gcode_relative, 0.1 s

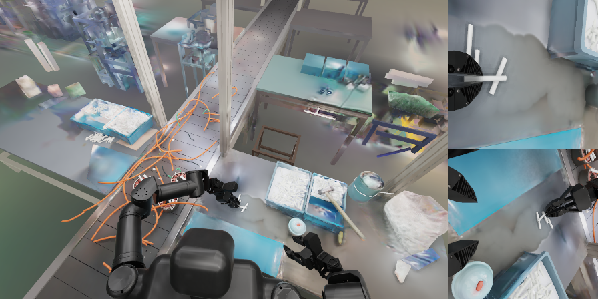R 225 -336 155, 54 45 -71, 64 -77 0, 51. L 451 -99 19, -13 -63 -77, -98 20 0, 7. Camera -53 -64 1149, 62 4 -78, 7 -100 0

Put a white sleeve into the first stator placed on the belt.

T1 G91 G1 X0.0 Y0.0 Z0.0 A0.0 B0.0 C0.0 S52.2
T2 G91 G1 X3.7 Y12.8 Z15.3 A2.6 B-0.5 C0.5 S0.0
